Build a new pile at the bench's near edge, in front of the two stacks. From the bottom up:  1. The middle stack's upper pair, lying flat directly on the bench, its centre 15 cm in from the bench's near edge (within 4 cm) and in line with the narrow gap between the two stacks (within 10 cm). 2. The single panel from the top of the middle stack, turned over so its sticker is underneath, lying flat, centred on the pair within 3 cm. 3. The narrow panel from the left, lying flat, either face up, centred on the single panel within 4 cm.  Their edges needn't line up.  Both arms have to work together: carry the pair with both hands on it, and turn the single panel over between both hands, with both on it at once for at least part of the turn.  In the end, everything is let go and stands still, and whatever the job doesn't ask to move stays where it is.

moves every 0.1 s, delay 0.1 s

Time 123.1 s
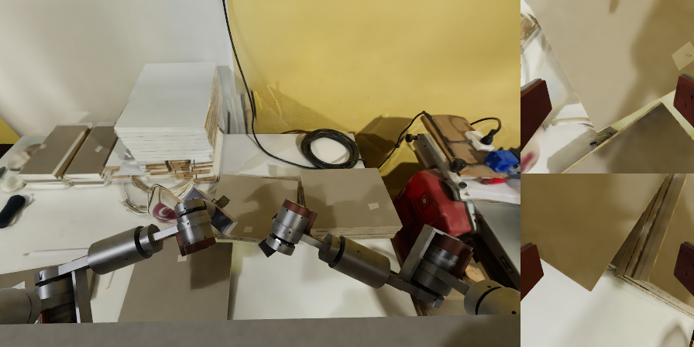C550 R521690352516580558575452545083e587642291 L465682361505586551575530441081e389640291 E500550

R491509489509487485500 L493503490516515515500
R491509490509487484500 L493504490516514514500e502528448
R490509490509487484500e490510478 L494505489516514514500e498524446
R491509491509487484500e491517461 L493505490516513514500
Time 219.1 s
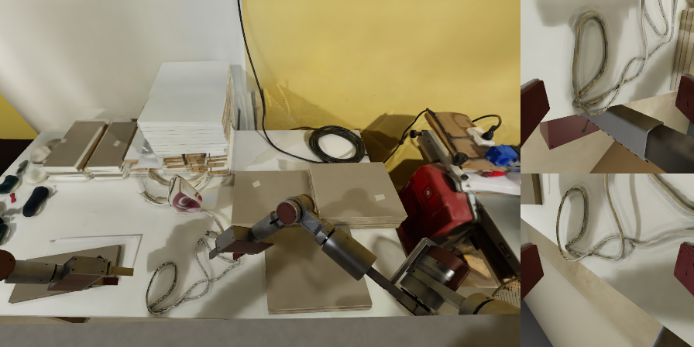C550 R467699327436576492574564521083e581646283 L393699311562576519576436510083e344636215 E500550

B501520500
B501520500
B501520500
B501520500
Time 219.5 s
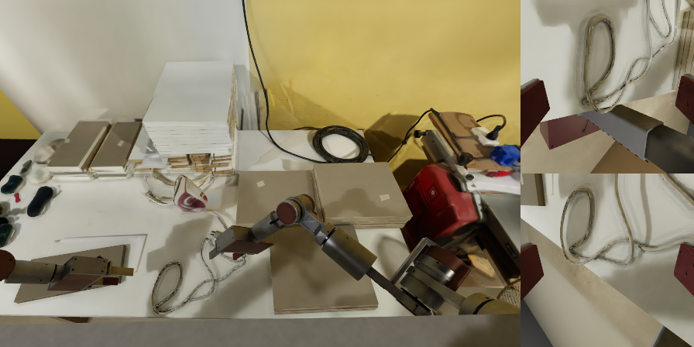C550 R466700327436576493574564520083e580647282 L392700312562576518576436509083e342638217 E500550

B501519500
B501519500
B501519500
B502520500
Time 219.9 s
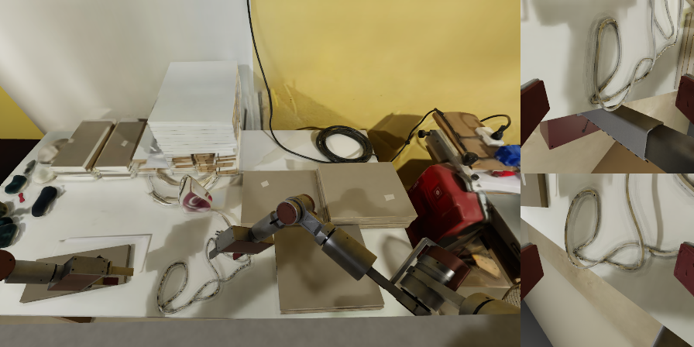C550 R467696328436576493574564521083e581643284 L393695313562576519576436510083e343633217 E500550

B502520500
B502520500
B501520500
B501520500
